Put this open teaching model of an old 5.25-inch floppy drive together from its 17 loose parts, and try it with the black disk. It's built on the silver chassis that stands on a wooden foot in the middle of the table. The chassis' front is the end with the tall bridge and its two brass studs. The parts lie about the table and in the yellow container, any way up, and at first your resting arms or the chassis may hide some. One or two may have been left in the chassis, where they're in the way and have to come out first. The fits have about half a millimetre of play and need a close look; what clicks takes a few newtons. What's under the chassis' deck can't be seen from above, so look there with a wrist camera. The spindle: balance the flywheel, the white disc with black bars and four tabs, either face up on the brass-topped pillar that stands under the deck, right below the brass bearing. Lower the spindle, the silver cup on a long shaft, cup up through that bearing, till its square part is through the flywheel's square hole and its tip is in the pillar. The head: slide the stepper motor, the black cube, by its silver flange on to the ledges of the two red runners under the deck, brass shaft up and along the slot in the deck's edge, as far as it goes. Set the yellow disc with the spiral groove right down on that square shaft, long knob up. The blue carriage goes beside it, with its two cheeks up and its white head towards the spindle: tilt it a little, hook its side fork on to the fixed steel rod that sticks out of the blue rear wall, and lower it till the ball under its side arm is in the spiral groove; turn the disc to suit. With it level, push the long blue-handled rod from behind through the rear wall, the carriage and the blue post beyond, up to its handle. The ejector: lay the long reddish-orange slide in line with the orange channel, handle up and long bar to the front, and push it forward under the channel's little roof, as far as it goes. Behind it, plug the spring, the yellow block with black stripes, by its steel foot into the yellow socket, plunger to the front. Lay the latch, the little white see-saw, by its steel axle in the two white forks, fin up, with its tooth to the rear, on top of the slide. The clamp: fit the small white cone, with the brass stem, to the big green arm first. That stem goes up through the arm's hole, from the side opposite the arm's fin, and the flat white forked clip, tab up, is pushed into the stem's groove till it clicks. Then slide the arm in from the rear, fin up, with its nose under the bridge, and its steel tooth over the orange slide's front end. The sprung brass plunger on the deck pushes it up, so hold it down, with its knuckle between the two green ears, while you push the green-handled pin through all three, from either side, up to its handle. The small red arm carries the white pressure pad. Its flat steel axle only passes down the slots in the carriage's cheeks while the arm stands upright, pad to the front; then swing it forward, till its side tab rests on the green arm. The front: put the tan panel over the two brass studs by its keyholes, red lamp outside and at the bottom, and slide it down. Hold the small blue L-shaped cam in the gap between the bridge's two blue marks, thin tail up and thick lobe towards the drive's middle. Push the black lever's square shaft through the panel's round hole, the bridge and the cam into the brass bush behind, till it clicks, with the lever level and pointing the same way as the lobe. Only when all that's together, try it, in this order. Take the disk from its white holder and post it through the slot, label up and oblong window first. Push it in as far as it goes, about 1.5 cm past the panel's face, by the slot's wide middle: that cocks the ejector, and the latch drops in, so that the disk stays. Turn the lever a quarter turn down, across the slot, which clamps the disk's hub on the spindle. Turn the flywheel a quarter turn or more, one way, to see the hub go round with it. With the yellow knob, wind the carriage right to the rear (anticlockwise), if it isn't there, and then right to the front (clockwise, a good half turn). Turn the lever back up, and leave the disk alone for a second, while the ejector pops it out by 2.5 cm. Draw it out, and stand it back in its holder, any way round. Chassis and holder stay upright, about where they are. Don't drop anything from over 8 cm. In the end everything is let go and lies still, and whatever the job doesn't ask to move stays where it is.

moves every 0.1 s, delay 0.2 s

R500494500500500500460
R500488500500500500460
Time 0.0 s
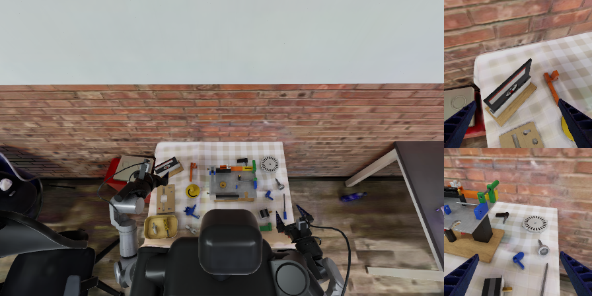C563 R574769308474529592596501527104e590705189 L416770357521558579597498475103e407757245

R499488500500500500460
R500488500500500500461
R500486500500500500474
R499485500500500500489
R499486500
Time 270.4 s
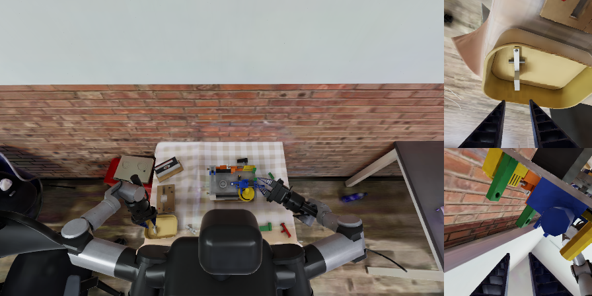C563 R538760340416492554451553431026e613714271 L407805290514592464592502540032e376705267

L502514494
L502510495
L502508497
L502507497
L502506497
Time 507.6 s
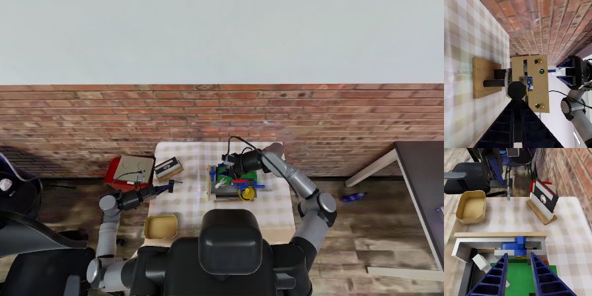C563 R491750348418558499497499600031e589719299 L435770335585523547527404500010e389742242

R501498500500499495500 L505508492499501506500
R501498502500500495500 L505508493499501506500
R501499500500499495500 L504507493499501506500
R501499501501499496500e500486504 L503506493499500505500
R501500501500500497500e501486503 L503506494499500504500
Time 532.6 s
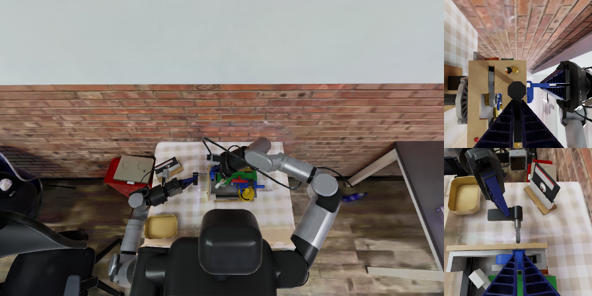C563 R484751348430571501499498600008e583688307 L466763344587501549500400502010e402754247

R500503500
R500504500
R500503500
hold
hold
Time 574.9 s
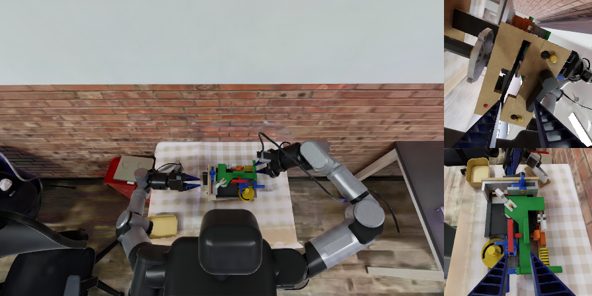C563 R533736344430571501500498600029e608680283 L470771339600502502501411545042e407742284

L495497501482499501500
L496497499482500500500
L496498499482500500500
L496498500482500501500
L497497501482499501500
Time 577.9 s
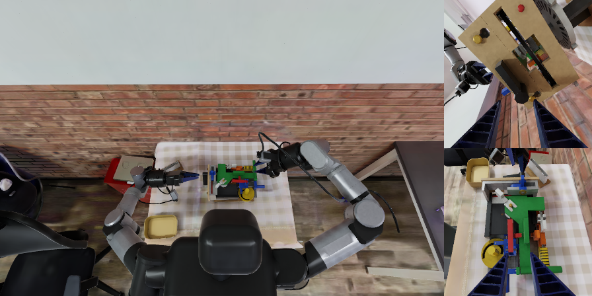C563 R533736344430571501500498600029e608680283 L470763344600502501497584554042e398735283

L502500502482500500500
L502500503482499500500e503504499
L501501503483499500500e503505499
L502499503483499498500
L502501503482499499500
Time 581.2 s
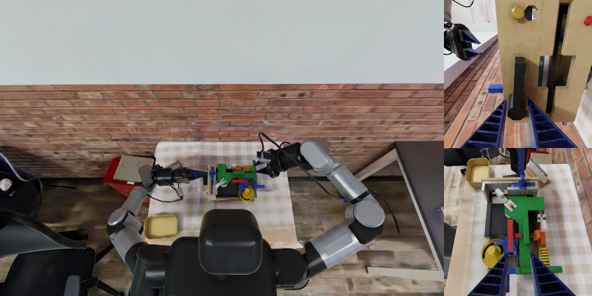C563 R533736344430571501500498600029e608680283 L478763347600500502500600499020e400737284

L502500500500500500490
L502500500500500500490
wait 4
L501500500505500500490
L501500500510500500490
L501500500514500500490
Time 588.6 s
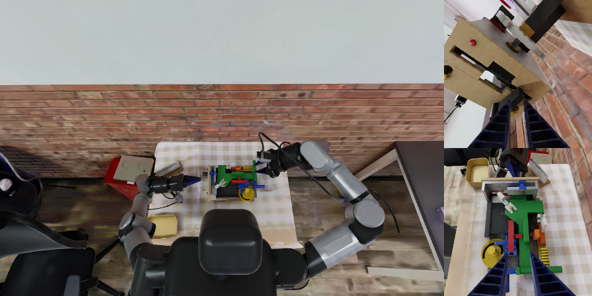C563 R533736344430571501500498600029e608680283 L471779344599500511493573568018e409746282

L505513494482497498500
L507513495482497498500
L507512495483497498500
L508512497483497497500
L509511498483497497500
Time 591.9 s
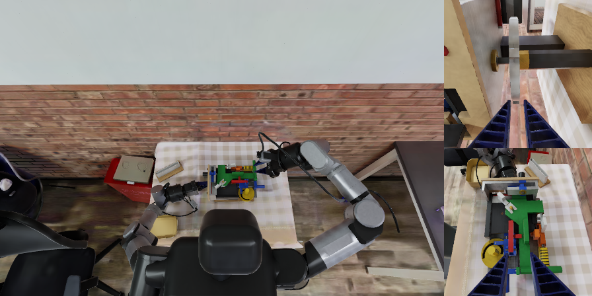C563 R533736344430571501500498600029e608680283 L486792345597501525499600500018e412753273

L503499500501500499494
L501498501500500500492
L501498502500500500493
L500499501501500500494
L500500500500500500495
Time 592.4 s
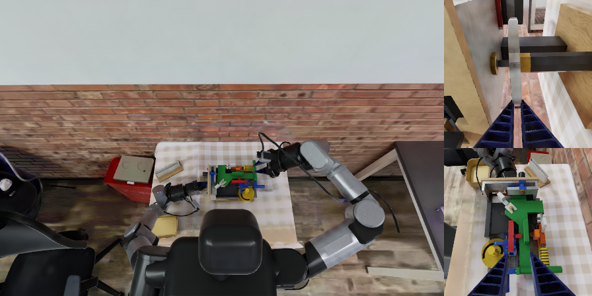C563 R533736344430571501500498600029e608680283 L488791346597500525500600500010e413753273

L500500501500500500495
L500500501500500500504
hold
hold
hold
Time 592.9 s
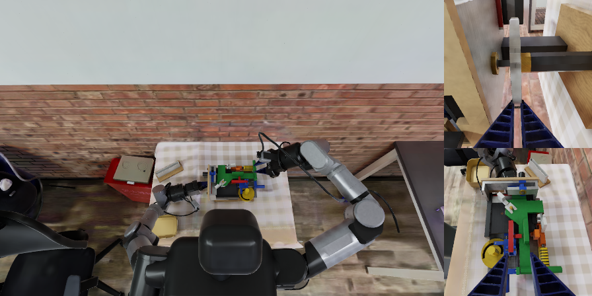C563 R533736344430571501500498600029e608680283 L488791346597500524500600500010e412753273

L498500496
L496500492
L495500488
L496500486500499500500
L497500486
L498501485
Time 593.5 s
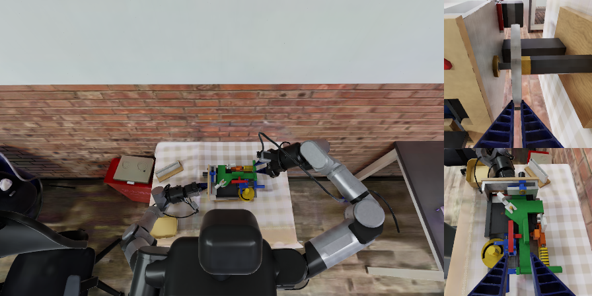C563 R533736344430571501500498600029e608680283 L487791343597500526500600500010e410753269

L499500485
L501500484
L501500489
L502500490
L503500489
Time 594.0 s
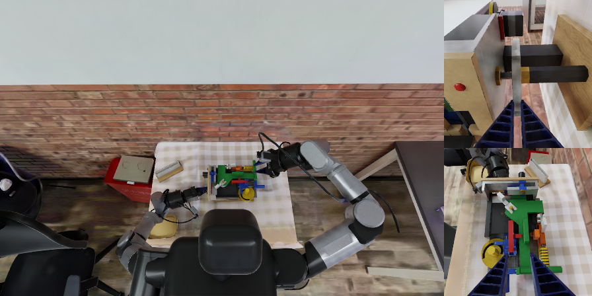C563 R533736344430571501500498600029e608680283 L486791338596500527500600500010e407754263

L503500488
L503500491
L503500491
L504500490
L505500489
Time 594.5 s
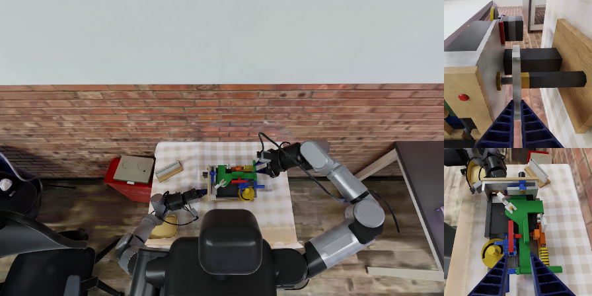C563 R533736344430571501500498600029e608680283 L487791335596500527500600500010e406754261

L505500489
L504500490
L504500492500501500514
L503500494500501500508
L501500497
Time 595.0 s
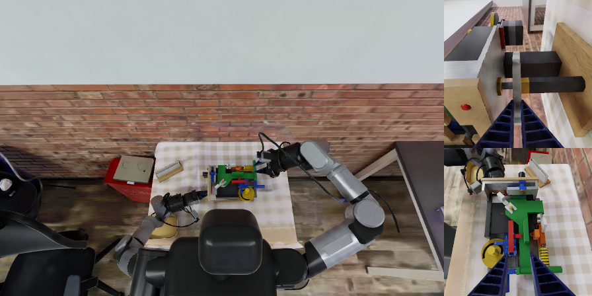C563 R533736344430571501500498600029e608680283 L488791333596501527499600500014e405754259

L500499498
L500499498
hold
hold
hold
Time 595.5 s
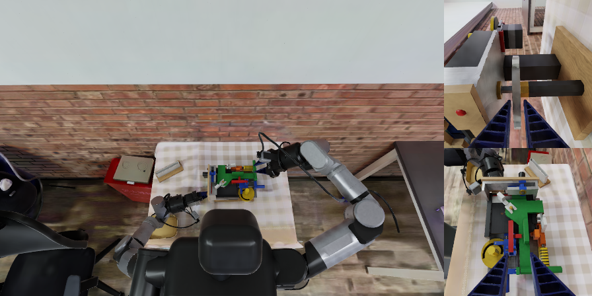C563 R533736344430571501500498600029e608680283 L488791332596500526499600500018e406754260

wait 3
L497500509
L494500518
L496500516
L498500514
L500500515
L500500515
L500500509
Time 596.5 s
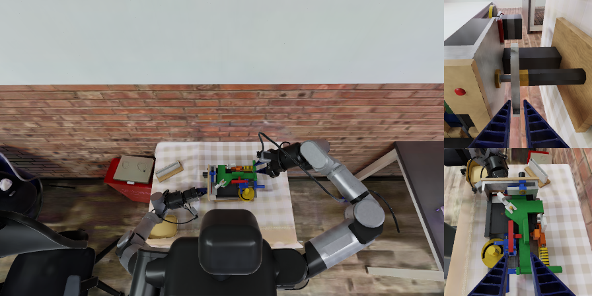C563 R533736344430571501500498600029e608680283 L486791339597500526499600500018e407754265

L502500508
L503500508500501500500
L503500507
L502500507
L503500506
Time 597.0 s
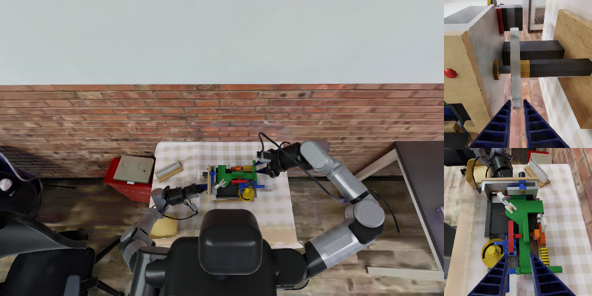C563 R533736344430571501500498600029e608680283 L487791343597500525499600501018e410753269

L503500507
L504500506
L503500504500501500494
L502500502500501500494
L501500502500500500492
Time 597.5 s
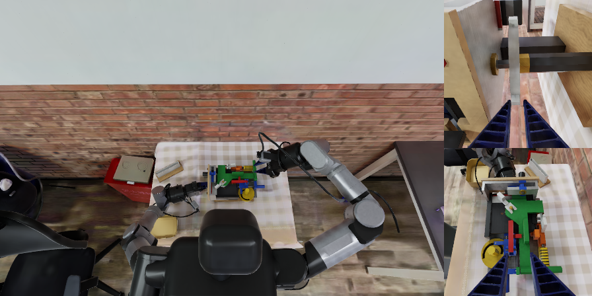C563 R533736344430571501500498600029e608680283 L487791345597500525500600500015e412753272

L501500501500500500493
L501500501500500500494
L501500500500500500495
L500500500500500500495
L500500500500500500504
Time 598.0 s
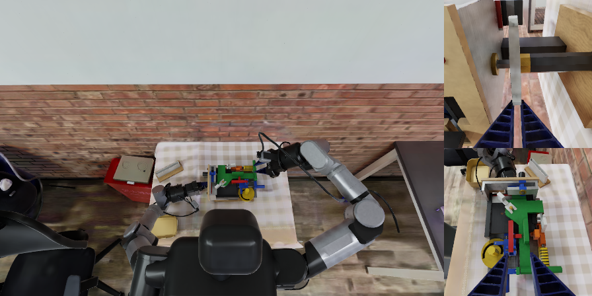C563 R533736344430571501500498600029e608680283 L488791345597500525500600500010e412753273

hold
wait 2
L498500495
L496500490499499500500
L496500486
L496501484
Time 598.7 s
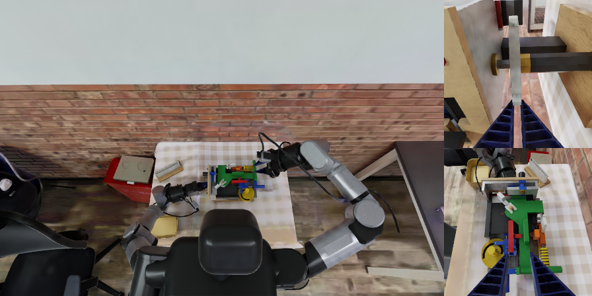C563 R533736344430571501500498600029e608680283 L487791344597500526500600500010e411753271

L497501484500499500500
L498501484
L499500489
L500501491
L501501490
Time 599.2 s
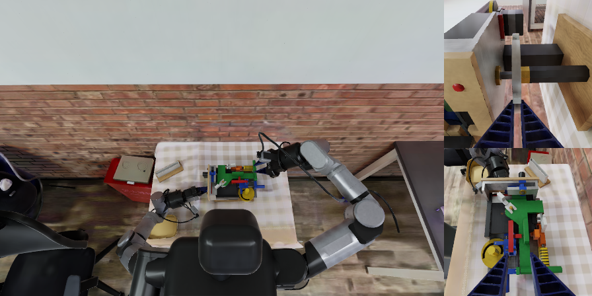C563 R533736344430571501500498600029e608680283 L486791338596500527500600500010e407754263

L501501489
L500501492
L501501492
L502501491500500500500
L502501490
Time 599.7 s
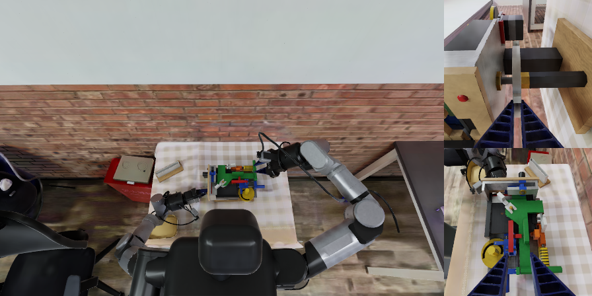C563 R533736344430571501500498600029e608680283 L487791336596500528500600500010e406754261

L502500491
L502500492
L502501493500500500514
L501501495500501500508
hold
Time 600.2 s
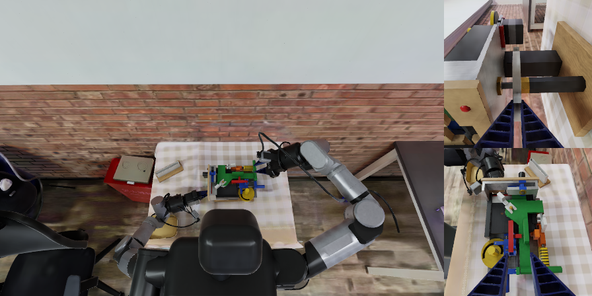C563 R533736344430571501500498600029e608680283 L488791333596500528500600500014e405754258

hold
hold
hold
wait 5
L497500508
L494500516
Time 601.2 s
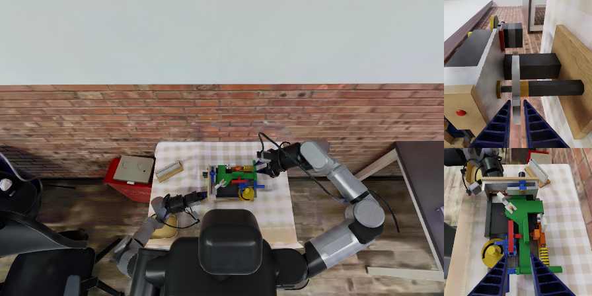C563 R533736344430571501500498600029e608680283 L488791332596500528500600500018e406754259

L496499513
L499499512500501500500
L500500513
L501500513
L501501506
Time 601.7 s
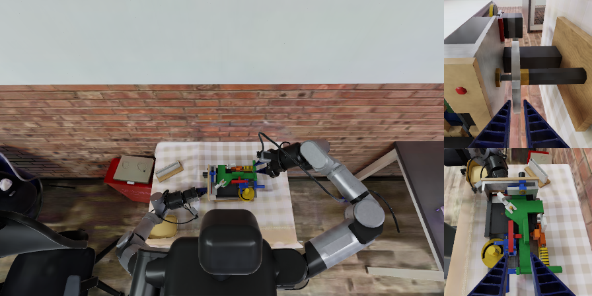C563 R533736344430571501500498600029e608680283 L486791339596500526500600500018e407754264

L502501505
L503501506500501500500
L503500506
L503500506
L503500505
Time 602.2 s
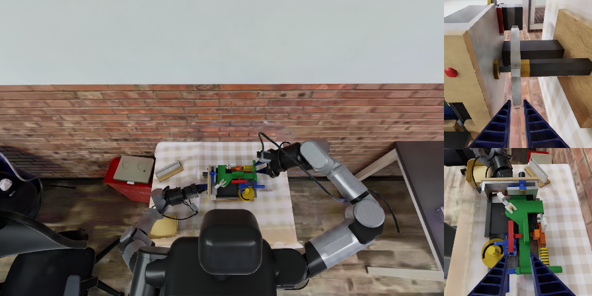C563 R533736344430571501500498600029e608680283 L486791343597501526499600500018e409753269

L503500505
L503500504
L503500502500501500494
L502500500500501500494
L502500500500501500492
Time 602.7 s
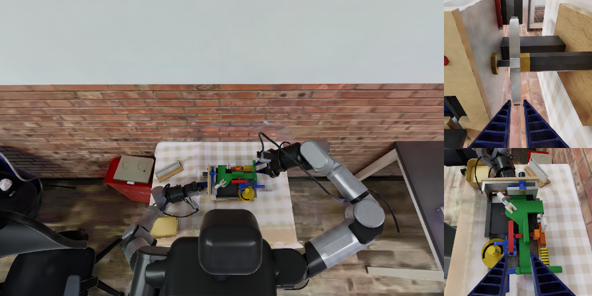C563 R533736344430571501500498600029e608680283 L487791345597501525499600500015e411753271

L501501499500500500493
L502501499500500500494
L501501499500500500495
L501501499500500500495
L501501499500500500504
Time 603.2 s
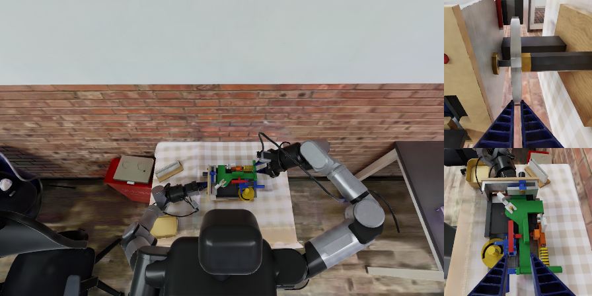C563 R533736344430571501500498600029e608680283 L487791345597501525499600500010e411753272

hold
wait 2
L499500493
L497500487
L497501482
L498501482500500500500
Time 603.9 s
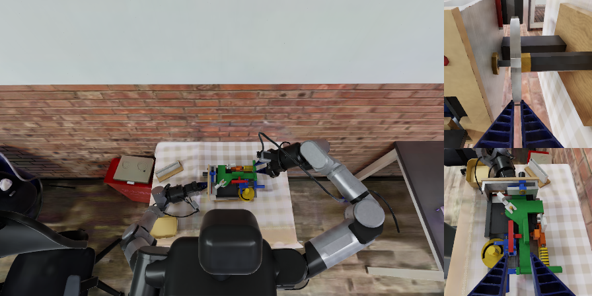C563 R533736344430571501500498600029e608680283 L487791343597501526499600500010e410753270

L499501488
L499500489
L500500489
L500501488500500500500
L500501492
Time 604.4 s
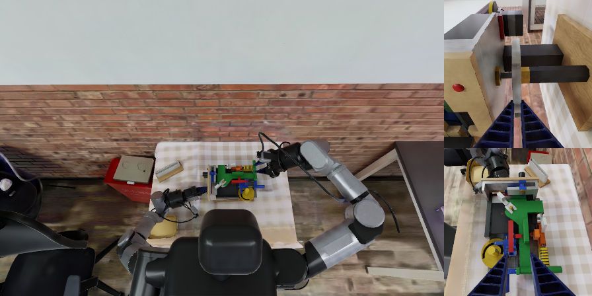C563 R533736344430571501500498600029e608680283 L487791338596500527499600500010e407754264

L500500494
L500500494
L501501492500500500500
L501501492
L501500492
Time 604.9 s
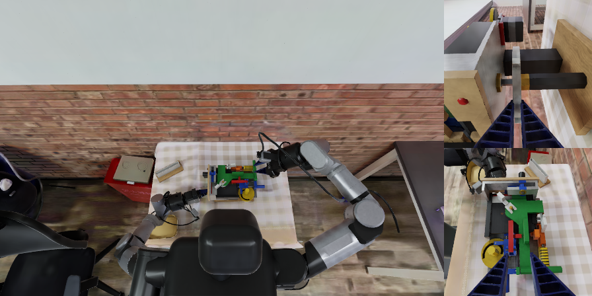C563 R533736344430571501500498600029e608680283 L487791335596500528500600500010e406754261

L501500494
L500500496500500500514
L499501497500500500508
hold
hold
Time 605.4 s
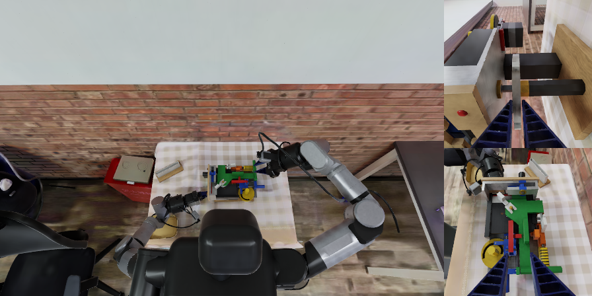C563 R533736344430571501500498600029e608680283 L488791332596500528500600500019e406755258

hold
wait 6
R498504496502496498500e498500502
R491514486507484492500e494499508
R483526474512468484500e487497517
R481534466517455479500e481495523
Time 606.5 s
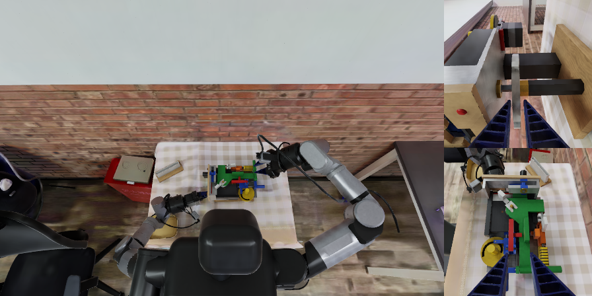C563 R533739342434575499490493599029e605679285 L488791332596500528500600500018e405754258

R487535467520446477500e477492524
R493531472521442475500e474489524
R498524481521444476500e473487521
R500516489518450479500e475487517
R502509495514461483500e479489512
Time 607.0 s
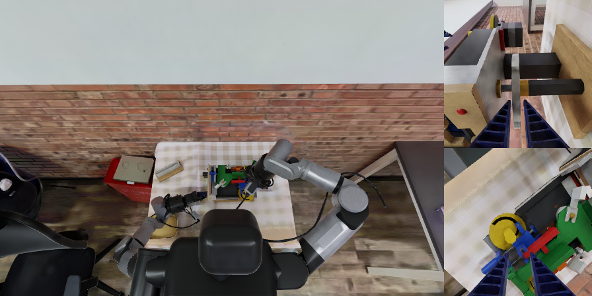C563 R528755329481598490409486539029e595676295 L488791332596500528500600500018e405754258

R501504498508476489500e487493507
R500501498502491495500e494498503
hold
hold
hold
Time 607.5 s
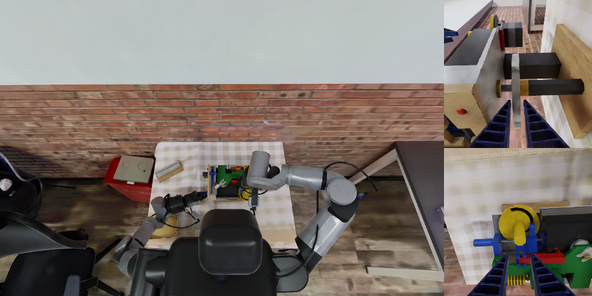C563 R529757328500600500400500501029e588672299 L488791332596500528500600500018e405754258

hold
R499506500 L496499499
R500511500501499501500 L493499498
R500514499 L493500498
R501513498e497498501 L494500498
R500512499e496496501 L493501498
R501509499 L493501498
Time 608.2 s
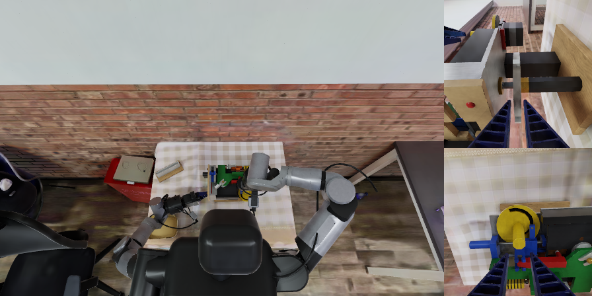C563 R528762328499600501400499501029e588673300 L485791332596500528500600500018e404754258

R500506499 L496501499
R500505499 L496501499
R500505499 L495500498
R500505498 L493501498
R500504498 L494500498
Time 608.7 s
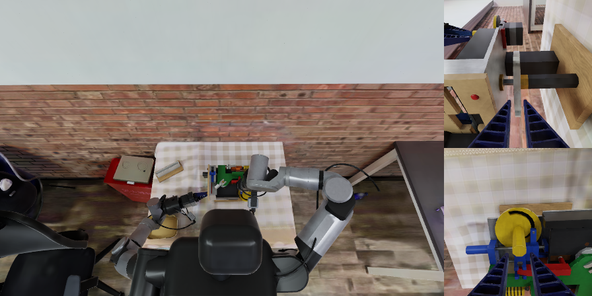C563 R528765328499600501400499500029e587673300 L482791331596500528500600500018e403753257

R500504498 L495501499
R500504499e497496501 L496501499
R500505499e496496501 L496501499
R500503500 L495500498
R500502499 L496501499
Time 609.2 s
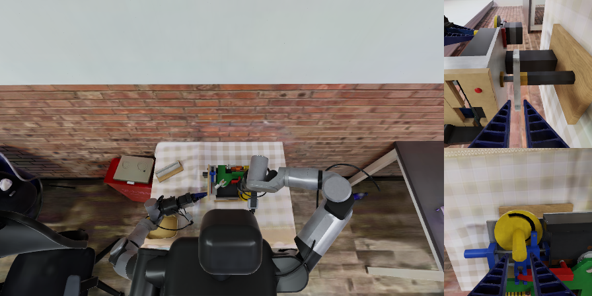C563 R528767328499600501400499501029e587673301 L480791330596500528500600500018e402753256

R500503500
R500505500
R500506499
R500506499
R500506499
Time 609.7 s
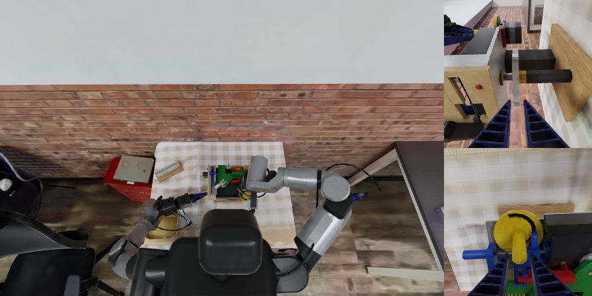C563 R528768328499600501400499500029e587673301 L478791330596500528500600500018e402752256

R500505499
R500503499499500500494
R500502499499500500494
R500502499500501500487
R500501499500500500487
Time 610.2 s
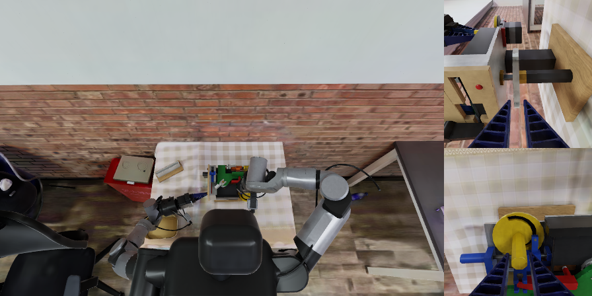C563 R528770328499600501400499500024e586674301 L478791330596500528500600500018e402752256

R500501499500499500489
R500501499500500500490
R500501499500501500494
R500501499500500500494
R500501499500499500494
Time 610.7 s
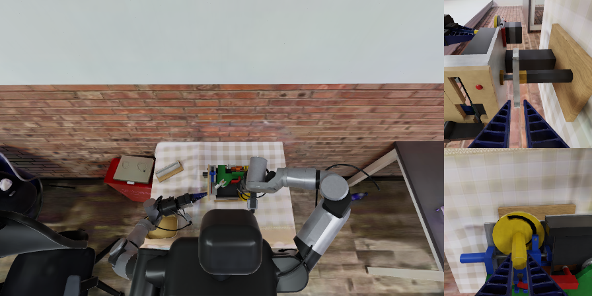C563 R528770328499600501400499501018e586674301 L479791330596500528500600500018e402752256

R500501499500500500504
hold
hold
R501501498499492500500 L497496499506501501509
R501501498499484499500 L495491498512502502510
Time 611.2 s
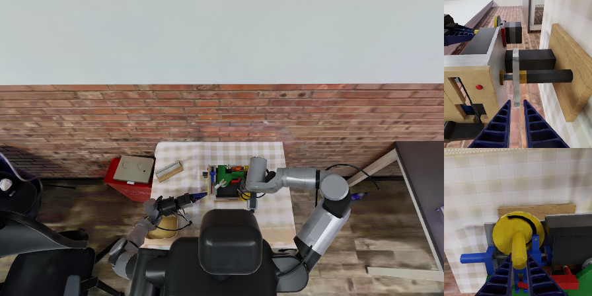C563 R528770328499600501400499501018e586674301 L479791330596500528500600500018e402752256

R501501498499484500500 L493488500515502502506
R501501499499484500500 L492487500517502502500
R501501499499491500500 L495493501510501501500
R501501499499492500500 L495493502510501501500
R501501499500486500500 L494489503515502502500
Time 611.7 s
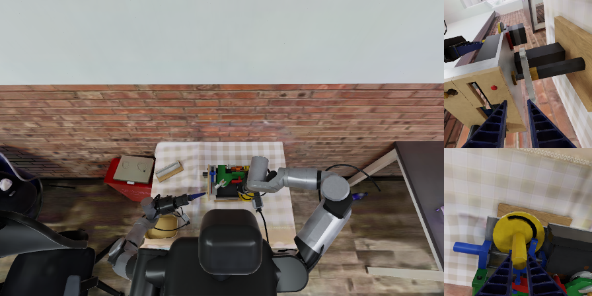C563 R528770328500600501403500474018e587674301 L476786329597497524497597524027e401752257

R501501499500491500500 L495491504510501502500
R501501499500491500500 L495492504510501502500
R501501499500486500500 L494490504515501502500
R501501499499490500500 L495492505511501501500
R501501499499491500500 L496492505510501501500
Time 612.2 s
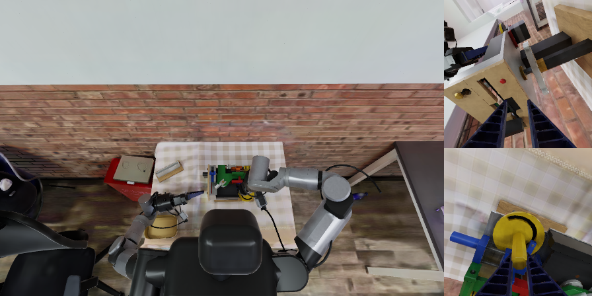C563 R528770328499600501412500452018e588675301 L474782331598495521494588547027e401751259

R501501499500487500500 L495490506514502502500
R501501499500491500500 L496491505511501501500
R501501499499491500500 L496492506511501501500
R501501499499486500500 L496491507514502502500
R501501499500490500500 L496491508511501502500
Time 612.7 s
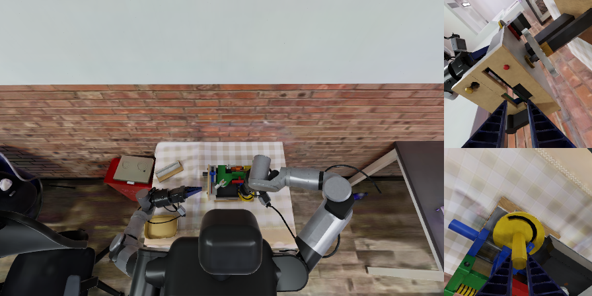C563 R528770328499600501424500436018e589675300 L472778333598494517494576565027e402750264

R501501499500491500500 L497492507511501501500
R501501499500486499500 L496491507514502502500
R501501499499490500500 L497492508511501501500
R501501499499490500500 L497492508512501501500
R501501499500487500500 L498492508514502502500
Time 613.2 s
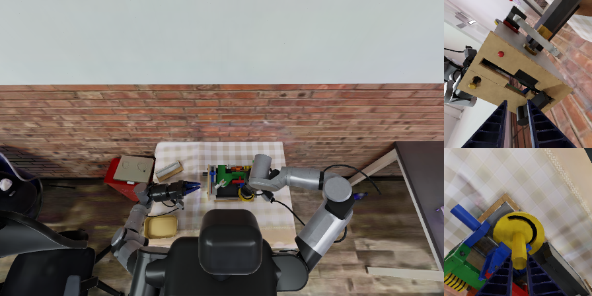C563 R528770328499600500440500420018e589676300 L470773337599494513493559581027e403749270

R501501499500491500500 L498492508510501501500
R502501499499491500500 L499493507510501501500
R502501499499489499500 L499493507512501502500
R501501500500490499500 L499492508511501502500
R501501500500490500500 L499494506511502501500
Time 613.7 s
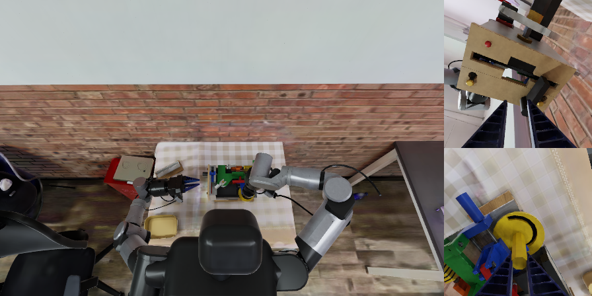C563 R528770328499600500458500409018e589677300 L470769340599495509494539592027e405747276

R501501500500491500500 L500494506510501501500
R501501500500492500500 L501495507509501501500
R501501500500493500500 L500495505508501501500
R501501500499497500500 L500497504504500501500
R501501500499496500500 L500498503504500501500
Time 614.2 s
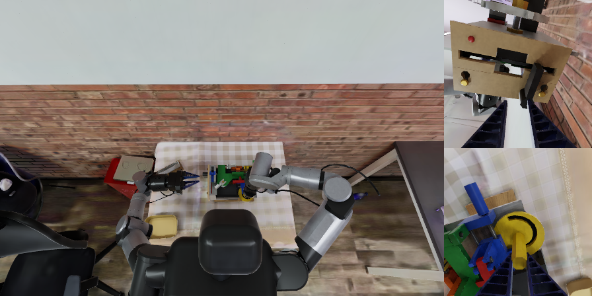C563 R528770328499600501474500403018e589677301 L470766343600496505495522598027e407745281

R501501500500494499500 L501497504507501501500
R501501500500494499500 L501496504507501501500
R501501500500494500500 L501497504506501501500
R501501500500494500500 L501497503506501501500
R501501500500496500500 L501497503505500500500
